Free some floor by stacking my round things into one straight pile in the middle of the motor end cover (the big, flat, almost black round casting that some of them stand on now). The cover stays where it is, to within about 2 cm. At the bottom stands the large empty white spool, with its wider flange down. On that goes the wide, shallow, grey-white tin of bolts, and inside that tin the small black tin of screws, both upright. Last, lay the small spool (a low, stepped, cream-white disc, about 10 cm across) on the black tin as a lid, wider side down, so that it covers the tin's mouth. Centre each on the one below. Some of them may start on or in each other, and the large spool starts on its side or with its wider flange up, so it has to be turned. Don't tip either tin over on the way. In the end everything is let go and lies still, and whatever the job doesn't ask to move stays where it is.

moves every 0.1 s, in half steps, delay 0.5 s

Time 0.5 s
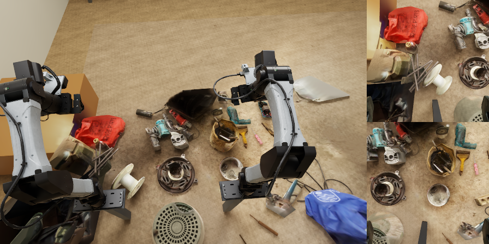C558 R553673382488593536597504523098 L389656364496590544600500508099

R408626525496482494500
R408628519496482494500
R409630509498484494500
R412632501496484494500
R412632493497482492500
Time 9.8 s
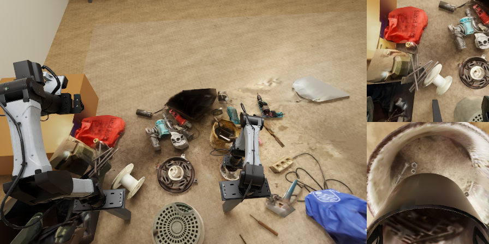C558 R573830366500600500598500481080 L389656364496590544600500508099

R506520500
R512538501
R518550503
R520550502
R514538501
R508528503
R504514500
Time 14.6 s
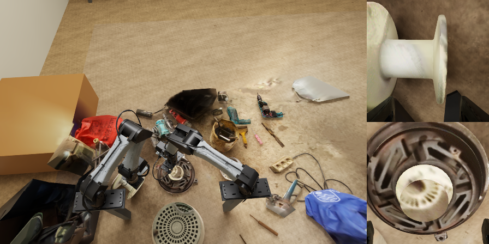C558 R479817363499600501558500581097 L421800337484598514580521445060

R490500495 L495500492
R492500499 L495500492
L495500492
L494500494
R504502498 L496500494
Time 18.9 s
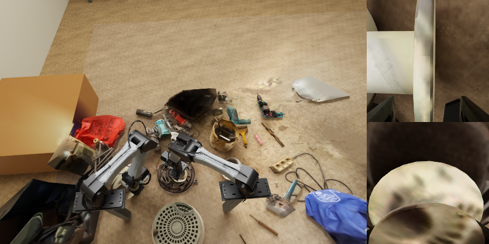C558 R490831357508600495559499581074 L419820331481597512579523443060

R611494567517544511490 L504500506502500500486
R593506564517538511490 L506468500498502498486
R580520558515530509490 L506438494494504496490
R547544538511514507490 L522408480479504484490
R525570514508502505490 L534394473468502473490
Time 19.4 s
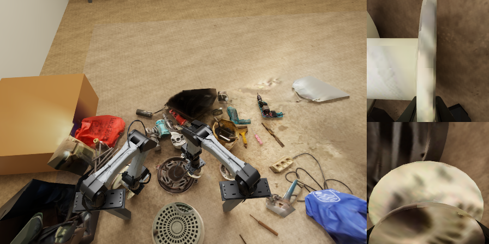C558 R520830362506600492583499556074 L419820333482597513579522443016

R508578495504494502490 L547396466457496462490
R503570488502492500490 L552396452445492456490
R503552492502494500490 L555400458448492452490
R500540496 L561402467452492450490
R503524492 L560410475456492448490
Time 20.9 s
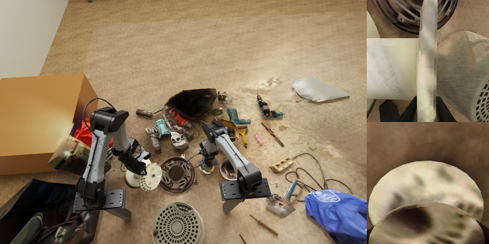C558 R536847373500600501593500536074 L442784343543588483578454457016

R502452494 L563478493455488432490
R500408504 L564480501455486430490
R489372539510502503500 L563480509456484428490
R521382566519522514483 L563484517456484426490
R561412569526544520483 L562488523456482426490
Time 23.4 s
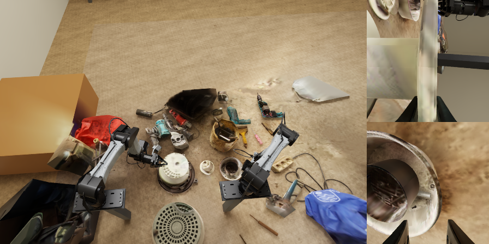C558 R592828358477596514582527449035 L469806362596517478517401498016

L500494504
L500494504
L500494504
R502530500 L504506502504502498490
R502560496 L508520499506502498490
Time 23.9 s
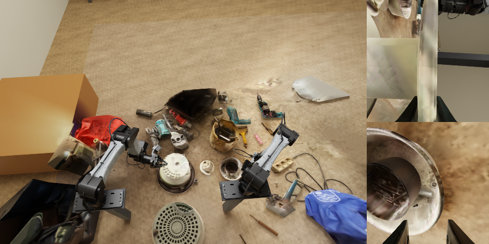C558 R591828358476596514582527449035 L470804362597513477513401500016

R498580494 L508528501506502498490
R497578492 L505536492
R498566494 L503528488
R504558498 L501518490
R504536500 L502510496
R504516498 L504508498
R502504496 L502508498
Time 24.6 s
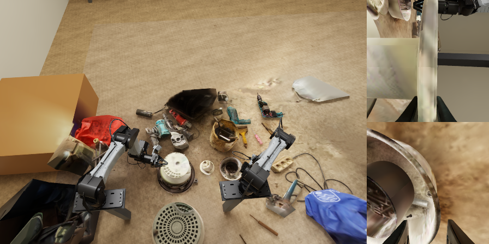C558 R590839357476596514582528450035 L470807363597512477512401497016

R504502498 L502508496
R506502500 L502508494
R506502500 L500506494
R504502500500502500479 L500504494
R502502498500502500479
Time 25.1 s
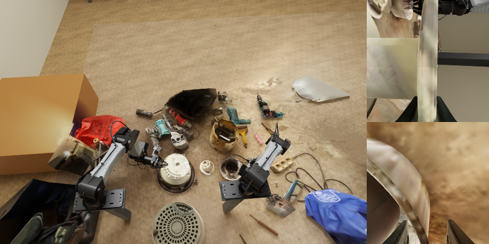C558 R590846357476596513582528450035 L470808362597512477512401497016

R498502498500500500490
R502502496
R504502494
R502502494
R502502496498500498492 L500500502502500500514
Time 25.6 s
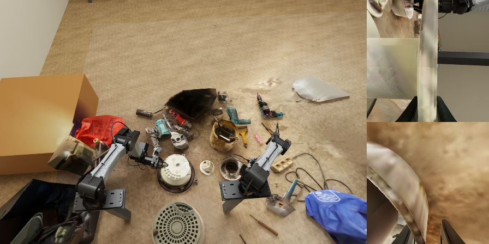C558 R591846357475596515581529449015 L470809361596512476512401497016

R502502496498500498492 L500500502502500500512
R504504494 L500500502502500500509
R504504494 L500506502
R504504494 L500508502
R504504494 L500508502
R504504494496502498490 L500508502502500504516
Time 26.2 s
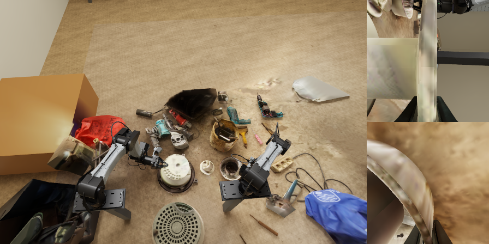C558 R590846358474595515581530450010 L471808361597510476510401497027

R504504494498502498490 L500506502502500504516
R504502496498502498491 L500508502502500506508
R504502496 L498508498498500506500
R504502496 L498508498498498506500
R504502496 L498506500
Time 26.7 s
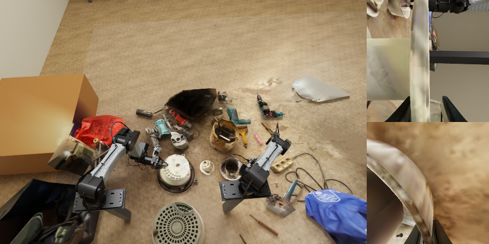C558 R590846357474595515582530450010 L471808361597510476509400497035

R504486496 L498506500498498504518
R504470496 L498504500500500504518
R506432500 L500502500500500502529
R506396504 L500502502502500502521
R476370530506490504491 L500502502500500502528
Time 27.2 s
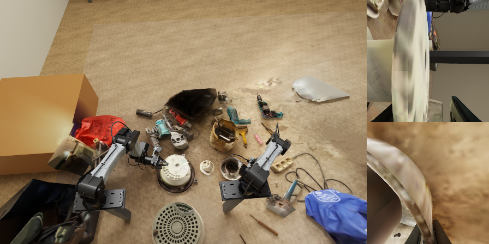C558 R590846357474595515582530450010 L471808361596511476510401496043

R456362569518480503491 L500502502500500502518
R439366591526472502491 L476498500500490502509
R414370594526468506491 L452494498500482502500
R398374578523470510491 L435476481498476502500
R388374567519472514491 L427458482500472500500
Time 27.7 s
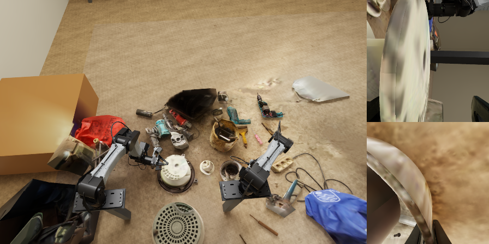C558 R587837347477597503582522447009 L471808361596511476511401497090

R383374563519472516491 L452440492509478513500
R378374567517474517491 L478434504518484524500
R370386568517472517491 L491432515523488538500
R360394565515468519491 L492438521524490548500
R349414552510462521491 L478444528521490562500
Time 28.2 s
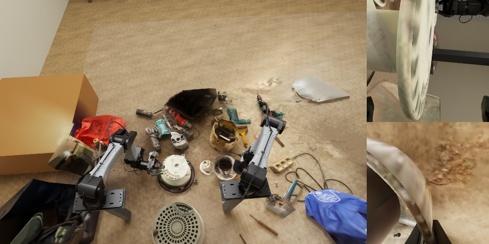C558 R575818353480598501592519466009 L463808354598512482513401506098

R343428536502458522491 L461446531519490570500
R338440525498456522491 L435448541516490576500
R334444525494454522491 L416452544514490579500
R329442537498452522491 L401458538506490579500
R324436548500452524491 L387462529500488580500
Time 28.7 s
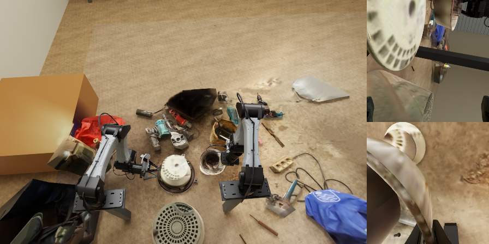C558 R554801362482598501598518492009 L457795347595531491531405507098

R322432546500452524491 L386468519494488574500
R324430538496450524491 L391472511492490570500
R338436525492448521491 L404478502489492559500
R350444514490446519491 L412480495490494553500
R384470501488460519491 L435490489489494537500
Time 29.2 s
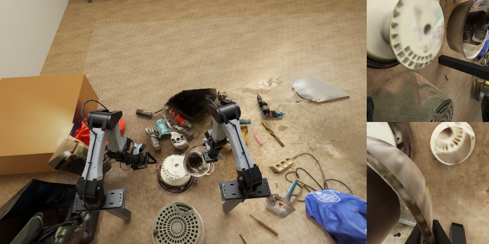C558 R529797364484598492595518524009 L447781356573568501568427500098

R417500483485474517491 L455496488492496525500
R453506466483486515491 L469500488493496515500
R467496459481490513491 L477498492497498510500
R464476473485492517491 L480496498499498508500
R453466490490492521491 L482496501500498506500
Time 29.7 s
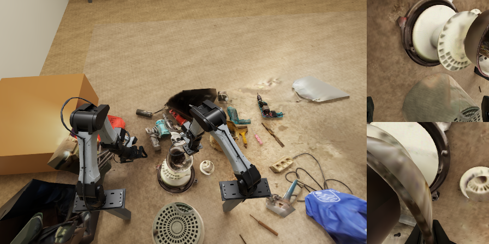C558 R502793374484598491583518552009 L432774361546589504589454504098

R448466494492492521491 L486496501500498506500
R448466494492492523491 L492496501
R450466496492494521491
R450468496494494522491
R456470499494496520491
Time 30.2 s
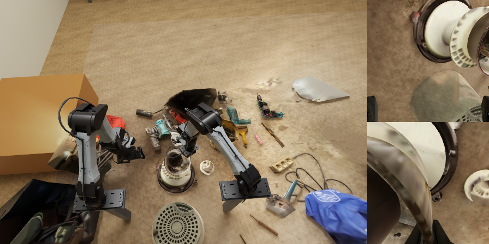C558 R501797372488598486581518556009 L428774359539592502592461506098

R462472503497498518491
R471474508499500514491
R479480510499502510491
R487488507500502506491
hold
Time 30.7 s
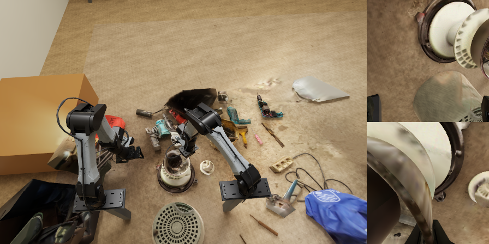C558 R498797370485597483578522558009 L427774359537593502593463507098

R504504498
R506504498
R506504498
R506520494
R509536493
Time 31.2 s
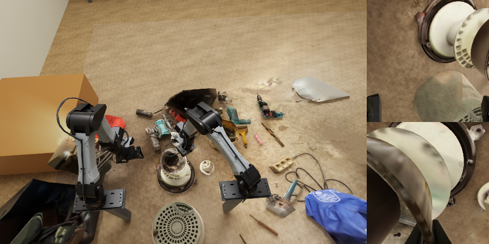C558 R494793371478596482576528558009 L427774359537593502593463507098

R511550491
R513564489
R515572485
R518572479
R518558481
R513546487
R511538491
R509536491
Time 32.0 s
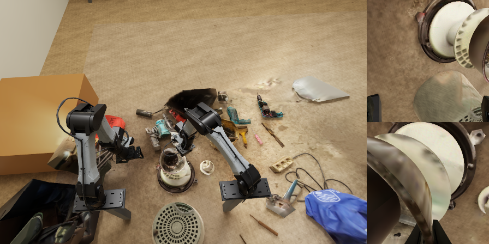C558 R493795372478596483576528559009 L427774359537593502593463507098

R511538487
R513538485
R515532483
R511520487
R504508496
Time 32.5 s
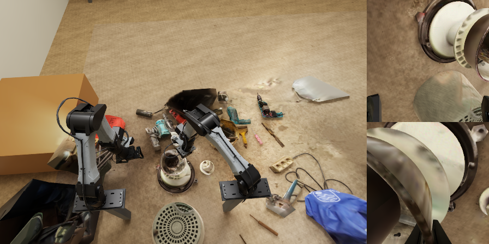C558 R493799372478596483576528558009 L427774359537593502593463507098

hold
R500500502502500500522
R502500500500500498522
R504500498500500498517
R512502503502500494500
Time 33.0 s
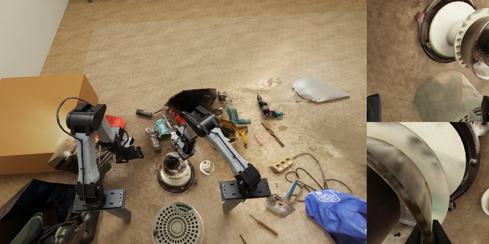C558 R495803370479596481577528558009 L427774359537593502593463507098

R512504505505500492500
R512504503505500492500
R512504503505500492500
R514504505505500492500
R512502503502500494500
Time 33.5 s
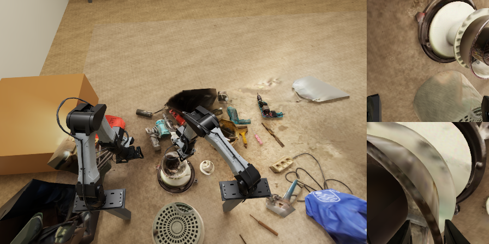C558 R493803369476595480575531558030 L427774359537593502593463507098

R512486505
R514468505
R517446507
R519426514
R536406521502502498505
R557398519502504494505
R606434506503510486527
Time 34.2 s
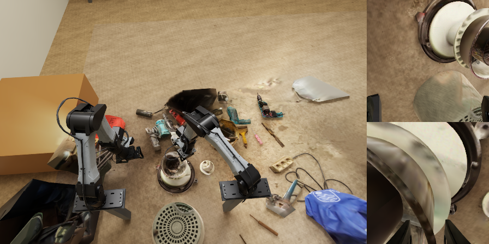C558 R495803370478596482576529558030 L427774359537593502593463507098

R639474499506516480525
R651538490508520475537
R643578493512522475525
R610610507518520477526
R596636500516520475515
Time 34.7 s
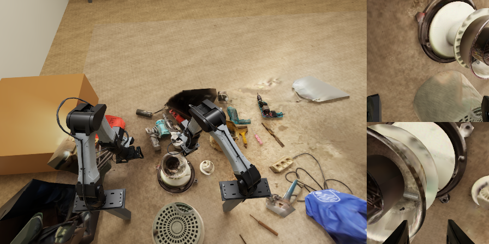C558 R502787374478597486579526555047 L427774359537593502593463507098

R571640494514518477507
R545632510516518481500
R520612526517512489500
R512598527515510493500
R511582513508506497500
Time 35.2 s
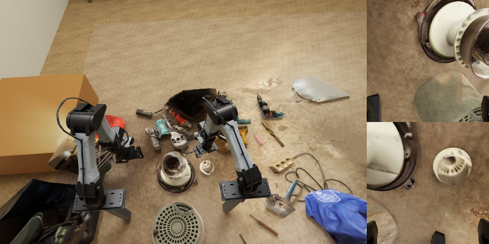C558 R529801372492599492590511542097 L427774359537593502593463507098

R512574501502506496500
R513550491
R513530489
R513514487
R511512487
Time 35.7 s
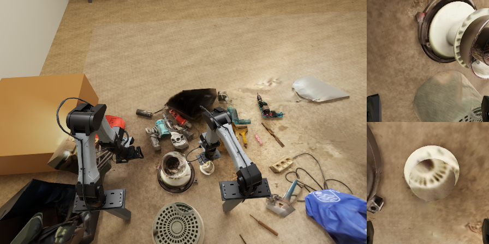C558 R534821373499600498593502537097 L427774359537593502593463507098

R511512487
R511512487
R511512489
R509508491
R504504496
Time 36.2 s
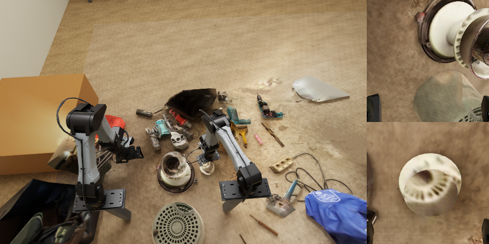C558 R534828374499600500593501536097 L427774359537593502593463507098

hold
hold
hold
R498524502
R498548504
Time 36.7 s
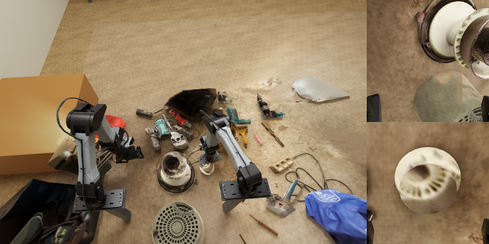C558 R535829372500600498594500535097 L427774359537593502593463507098

R500564502
R503562492
R505554488
R505548488
R505544486494498498500
R505542484492498497500
R507526483492498497500
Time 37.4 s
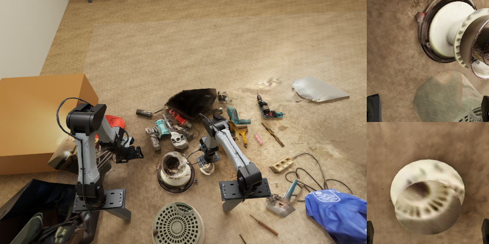C558 R535837375499600501594500535097 L427774359537593502593463507098

R507512483492498497500
R505500482492498497500
R505500486494498498500
R505500486494498498500
R505500486494498498500
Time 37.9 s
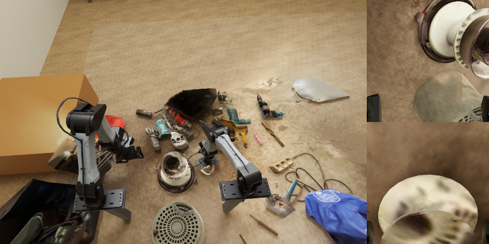C558 R534848375499600502594500535097 L427774359537593502593463507098

R503500488494498498460
R503500490496498500460
R500500494496500500460
R500500498498500500460
R500500500498500500460
R498500500500500500460
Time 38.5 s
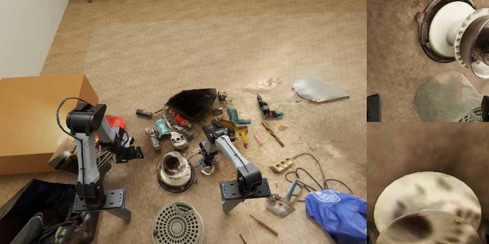C558 R535848374500600500594500535078 L427774359537593502593463507098

R498500500
hold
R500466498
R500434498
R494388506502492502490
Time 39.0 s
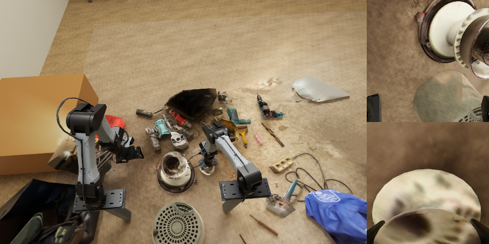C558 R535848373501600499594500535074 L427774359537593502593463507098

R479354536510486505490
R460330571519476510490
R452322580523470512490
R441324564519468510490
R433330537513466507490
R417342511510462505490
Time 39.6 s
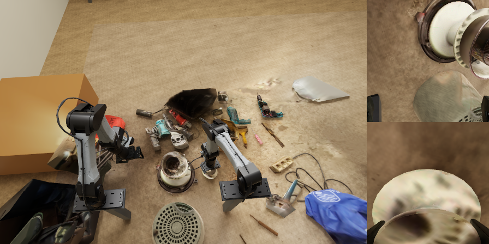C558 R539837363504599489593500536074 L427774359537593502593463507098

R410348495504462504490
R393366482502464502490
R382380475500466500490
R366408467500470500490
R356432465498474500490
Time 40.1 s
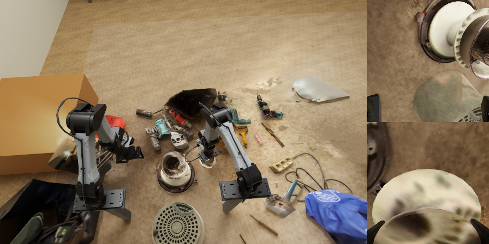C558 R531807372501600498586500550074 L427774359537593502593463507098

R356448475500478502490
R361454479502482502490
R383470479500484502490
R404486474498486498490
R440518475496492496490
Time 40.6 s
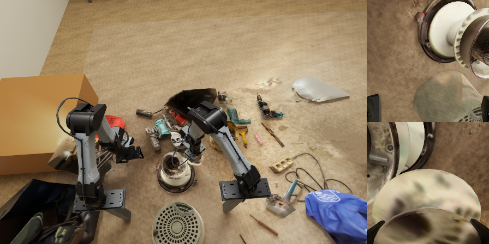C558 R508786367501600499569500572074 L427774359537593502593463507098

R468540475494498494490
R491534483494502494490
R497516492
R490498499
R484494503502504504490
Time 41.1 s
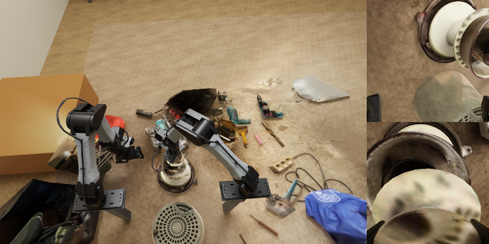C558 R479780364498600501555500583074 L427774359537593502593463507098

R484494503502504504490
R486494503
R486494503
R488496501
R492496499
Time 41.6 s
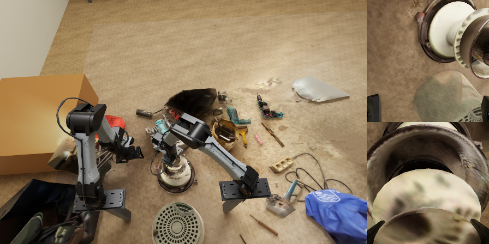C558 R480785361503600498555500584074 L427774359537593502593463507098

R494498498
R496498500
hold
hold
hold
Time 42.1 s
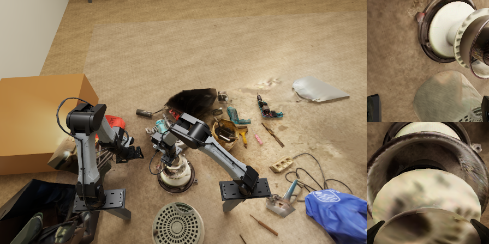C558 R479785361502600499556500583074 L427774359537593502593463507098

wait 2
R494512502498498496490
R490524503495498490490
R494534500495500490490
R513540487493500487490
R532534478493500485490
R529524482493500487490
R519514489497500492490
R515510493
